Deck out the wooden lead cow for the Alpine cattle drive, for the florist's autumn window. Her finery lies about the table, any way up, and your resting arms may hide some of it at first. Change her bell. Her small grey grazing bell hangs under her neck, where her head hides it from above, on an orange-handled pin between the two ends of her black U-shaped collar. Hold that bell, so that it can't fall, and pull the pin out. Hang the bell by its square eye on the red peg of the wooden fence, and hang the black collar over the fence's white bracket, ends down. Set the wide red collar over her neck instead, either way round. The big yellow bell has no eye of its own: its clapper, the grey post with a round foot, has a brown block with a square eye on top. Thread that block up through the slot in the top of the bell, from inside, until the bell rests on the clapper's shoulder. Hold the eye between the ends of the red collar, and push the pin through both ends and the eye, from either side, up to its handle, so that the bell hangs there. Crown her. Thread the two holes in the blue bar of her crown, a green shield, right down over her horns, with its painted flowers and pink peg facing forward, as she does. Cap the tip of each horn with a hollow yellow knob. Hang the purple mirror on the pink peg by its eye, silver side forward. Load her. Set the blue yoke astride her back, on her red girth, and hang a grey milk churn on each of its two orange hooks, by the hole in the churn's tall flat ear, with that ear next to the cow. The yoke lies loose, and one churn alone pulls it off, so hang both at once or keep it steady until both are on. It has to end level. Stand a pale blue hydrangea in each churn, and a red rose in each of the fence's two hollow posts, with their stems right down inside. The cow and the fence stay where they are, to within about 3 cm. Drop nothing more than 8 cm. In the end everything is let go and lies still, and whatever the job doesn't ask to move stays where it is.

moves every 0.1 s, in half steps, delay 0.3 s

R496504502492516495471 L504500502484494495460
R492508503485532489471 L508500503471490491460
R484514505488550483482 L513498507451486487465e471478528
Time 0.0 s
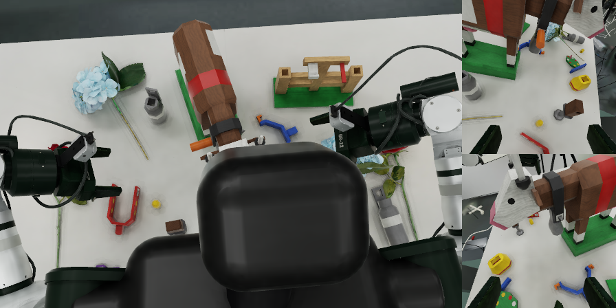C578 R544734302414550491501519598087e606709244 L441739288581557512535469411087e414709222

R479518508490562479500 L515498509435480486484e464470537
R476518504504562480500 L515500509429480489494
R472518503516556481500 L519500510428482491500
R468518503529544491500 L519498512428482497500
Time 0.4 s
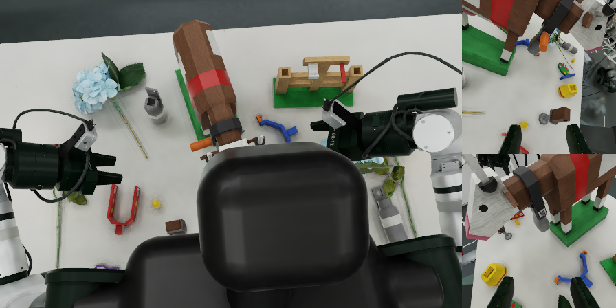C578 R542737304420558511531526591058e605710236 L443739289584553505540443428042e412708226

R465516505540532500500 L517500512428482501500e478468548
R470520501542516506500 L519498512429482508500e474462546
R472518501539504512500 L515502507428482514500
R478520500529496513500e543476490 L519500510430482514500
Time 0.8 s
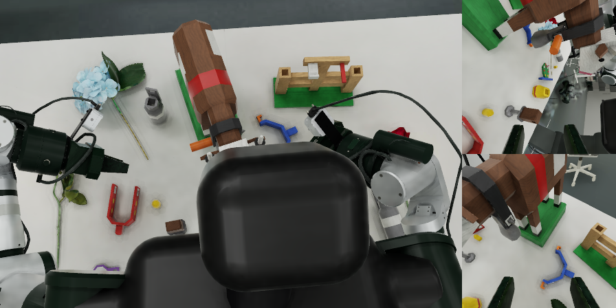C578 R537740307437561548565508575058e596714218 L446740291587548490544414474039e409704236

R482520498523490512500e578472525 L519500512430480516500
R488518497518486506500 L519498514432480522500e494470546
R490514499510488505500 L521498512434480524500e492466543
R490508501508488505500e624434616 L517500512433478528500
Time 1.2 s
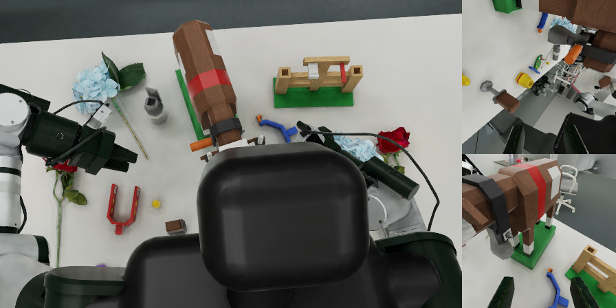C578 R532743308434539564567493574058e594711209 L450740293586547478552419528039e407699245

R492510499508488503500e628412658 L521502512435476528500
R495516493506486501500 L521500514439474531500
R495514491508484501500e534446612 L523500512439474533500e503474536
R490512497508480503500 L525500514441472535500e501470536
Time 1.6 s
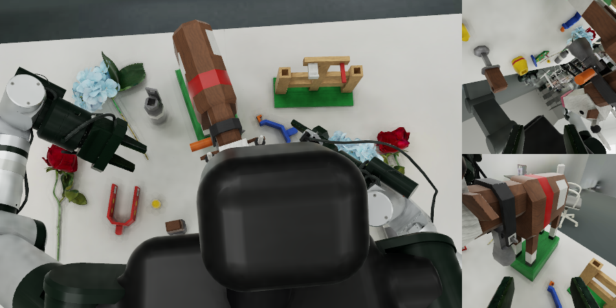C578 R529744309428530563563490577058e613702224 L454740295582548468555455570039e407694254

R486512501510476505500 L521500514442472539500
R486514505512470505500 L525500516444470539500
R484518503509466507500 L528500519446468539500
R480518504505460507500 L532500519448466539500
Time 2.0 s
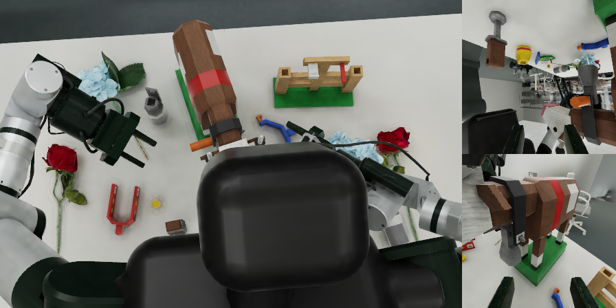C578 R527746309420524555554488583058e621690250 L458740297577551462542505591039e409690260

R476520504502454504500 L534500521450464540500
R473522508498450502500 L544500526454464540500e517476536
R471526507494450497500 L551500531456464540500e524476540
R469526509490454495500 L544498526471476528500
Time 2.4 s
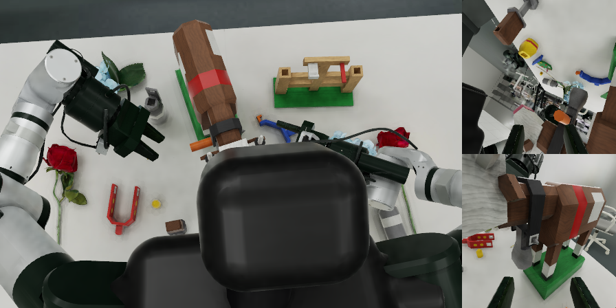C578 R523748309407516533531487594058e616688267 L464740301571557458510551586039e411688266

R469526509489456493500 L536498521489488513500
R467528509489464493500 L517500512495496506500
R465530511491472493500 L506500505
R473524508495484493500
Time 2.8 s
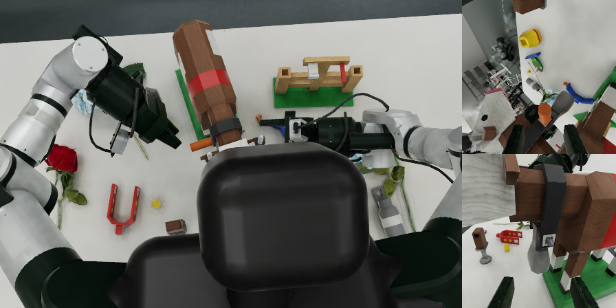C578 R517753310402517499498494600058e601688282 L473739306567562458479570568039e416685272

R481516506498492496500
R494508503
R498504500
R500500500
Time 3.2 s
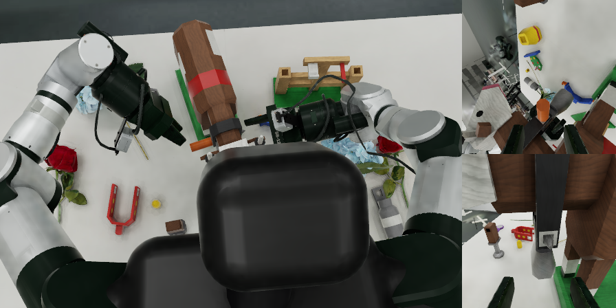C578 R511758311404521481481500598058e586692288 L475739307566562458477570567039e417685274

hold
hold
hold
hold
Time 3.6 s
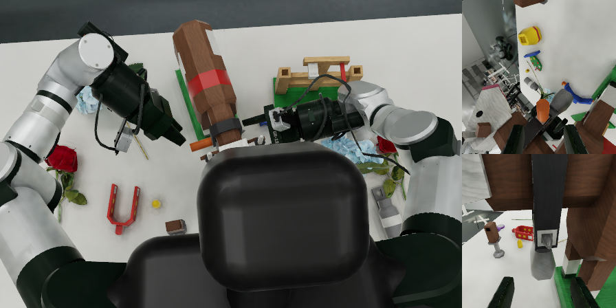C578 R510758311404521480480501598058e584693289 L475739307566562458477570567039e417685274

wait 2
R488504497
R476506494
R459508490
R451510489
R453508492
R463506493
